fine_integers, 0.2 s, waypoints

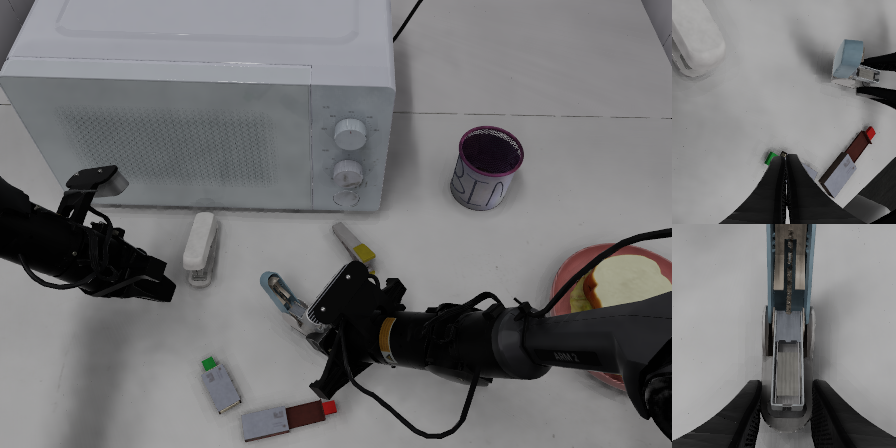R 299 7 37, 37 57 -73, 83 -56 -2, 27. L 310 191 119, 7 -58 -81, -31 -78 54, 0. Camera 5 6 708, 56 -1 -83, 1 -100 2
29905,748,3709,-23273,-12236,-9006,2685,31015,19094,11930,24989,-3749,2113,0

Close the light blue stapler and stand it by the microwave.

28892,3581,4016,-22568,-13279,-8748,1430,33477,14978,7715,22969,-2139,1255,0
